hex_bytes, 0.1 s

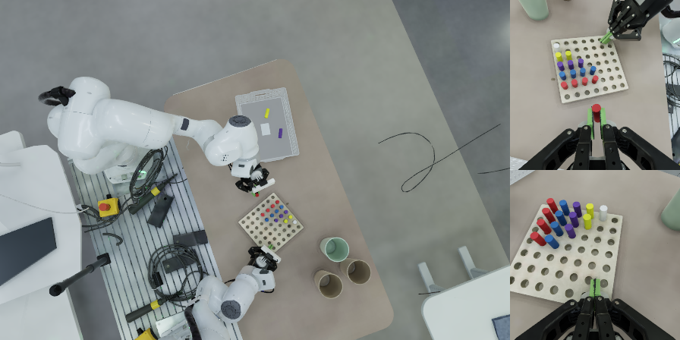R 59 1408 -119, 40 76 51, 79 0 -62, 0. L 2 1318 98, 15 79 -59, -87 -19 -46, 12. Camera 1437, 0 99 14, 100 0 0

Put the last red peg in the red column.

800800800800800800FFB82C86088A8628C37A5FEC
